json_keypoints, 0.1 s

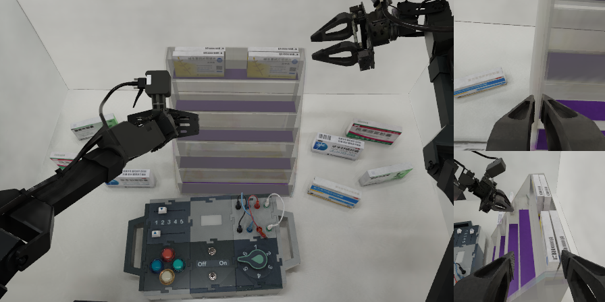R 539 -159 375, 3 93 -36, 100 -5 -5, 47. L 468 154 209, 69 0 -73, 2 -100 1, 4. Camera 14 7 862, 49 2 -87, 3 -100 0
{"right": {"points": [535.4, -270.3, 419.2, 505.5, -156.8, 377.3, 572.4, -160.4, 373.6]}, "left": {"points": [385.3, 153.8, 296.1, 468.2, 142.3, 209.2, 467.8, 166.2, 208.9]}}

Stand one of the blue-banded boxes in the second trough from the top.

{"right": {"points": [507.3, -286.5, 408.5, 480.0, -178.8, 351.7, 548.1, -185.9, 346.8]}, "left": {"points": [385.6, 153.8, 296.1, 468.4, 144.1, 209.2, 468.1, 164.1, 209.0]}}
